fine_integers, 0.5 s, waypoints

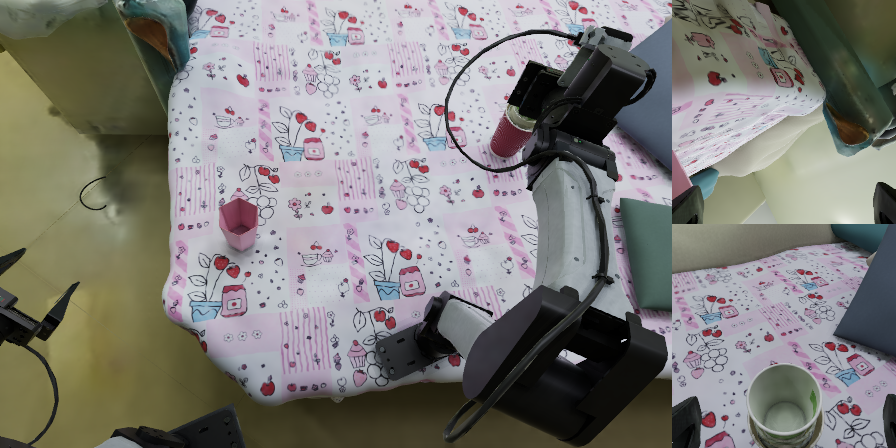R 263 -518 739, 62 -72 -32, -74 -67 7, 90. L 314 312 569, 70 -56 -45, 71 52 47, 83. Camera 5 19 1161, 35 -23 -91, -39 -92 8
26319,-51797,73860,20337,-8406,14046,9023,31407,31188,56887,11672,16654,-761,8342

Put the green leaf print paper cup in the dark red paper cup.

24952,-49907,73460,20631,-8604,13616,8996,31361,31205,56790,11681,16737,-801,8362
